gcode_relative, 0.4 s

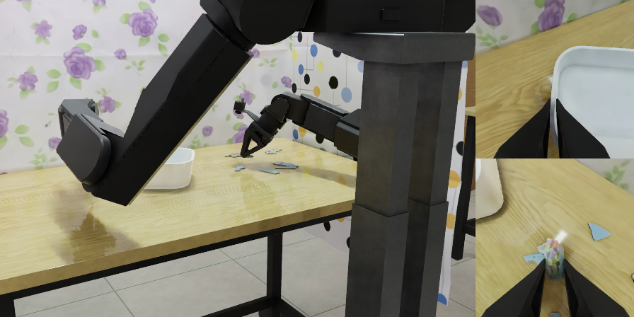R 513 -102 40, 44 40 -80, 67 -75 -1, 28. L 561 308 62, 56 -27 -78, -43 -90 0, 8. Camera -642 637 381, 82 -51 -25, -52 -85 0

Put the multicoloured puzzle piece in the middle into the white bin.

T1 G91 G1 X-0.5 Y1.8 Z1.0 A0.2 B-0.1 C0.2 S22.7
T2 G91 G1 X0.0 Y0.0 Z0.0 A0.0 B0.0 C0.0 S2.7
